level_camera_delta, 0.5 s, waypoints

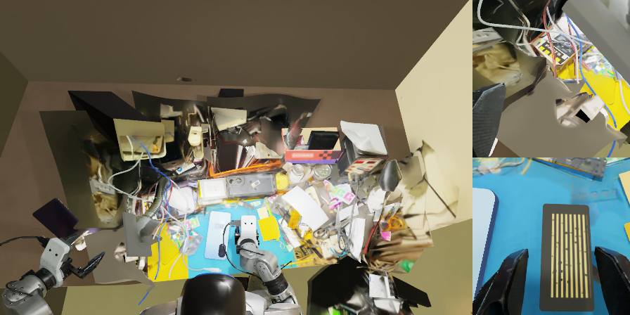R 52 1040 201, -4 75 66, 100 4 1, 43. L -363 798 105, 43 59 69, 86 -3 -51, 82. Camera 1055, 2 91 41, 100 -2 0

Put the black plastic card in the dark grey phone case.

R504506501500501498501
